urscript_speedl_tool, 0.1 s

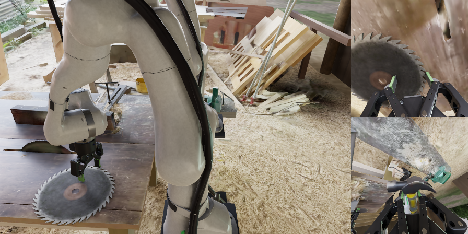R -121 561 1506, 33 89 -31, 78 -7 62, 39. L -327 709 760, -3 100 -5, 40 6 91, 88. Camera 823, 0 51 86, 100 0 0

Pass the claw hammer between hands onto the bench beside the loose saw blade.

speedl(in_tool([0.012, 0.018, 0.036, -0.02, 0.13, -0.17]), a=5) # right
rq_move(255) # right
speedl(in_tool([0.014, 0.040, 0.008, 0.00, 0.01, -0.04]), a=5) # left
rq_move(0) # left
